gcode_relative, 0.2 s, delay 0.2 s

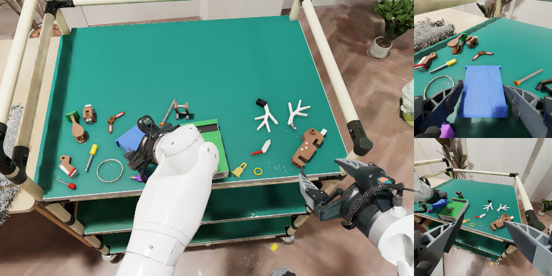R 428 -237 182, 82 26 -50, 30 -95 0, 86. L 594 126 35, 55 46 -70, 64 -77 0, 76. Camera 179 6 746, 51 -5 -86, -9 -100 1

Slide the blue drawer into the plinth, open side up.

T2 G91 G1 X-1.4 Y-0.5 Z15.8 A0.7 B-1.9 C-2.7 S35.2
